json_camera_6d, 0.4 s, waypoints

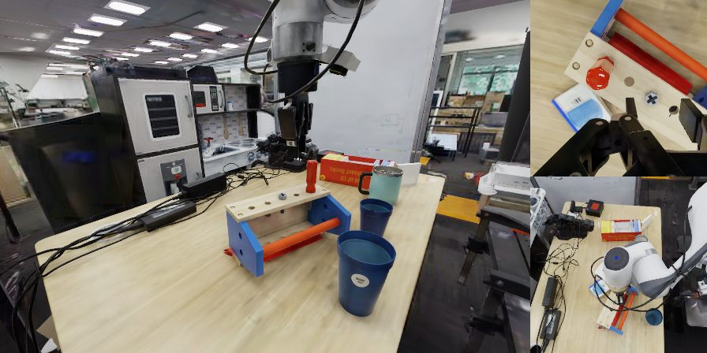R 68 -55 462, 5 93 35, -45 34 -83, 44. Camera 342, -1 -94 -34
{"arm": {"position": [0.068, -0.055, 0.462], "rotation": [0.893, 0.116, -0.435, -0.448, 0.336, -0.829], "gripper": 0.044}}

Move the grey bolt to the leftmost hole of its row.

{"arm": {"position": [0.042, 0.041, 0.500], "rotation": [0.927, 0.113, -0.358, -0.375, 0.324, -0.869], "gripper": 0.044}}
